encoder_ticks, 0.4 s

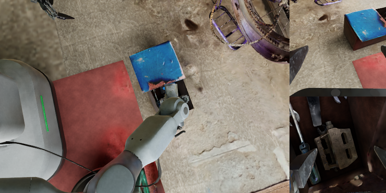R joints 0 73 -74 44 32 -19 -33, 615 -77 100, 23 25 -94, 97 -16 19, 85. L joints 120 -73 -72 -136 -25 29 33, 303 330 389, 80 -21 -56, -26 -97 0, 101. Camera 429 -201 1110, 5 17 -98, 96 -27 0
2054,2881,1208,2550,2410,1828,1676,85,3409,1217,1231,504,1767,2379,2423,101

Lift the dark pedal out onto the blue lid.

2024,2917,1203,2475,2406,1865,1678,86,3409,1217,1231,504,1767,2379,2423,101
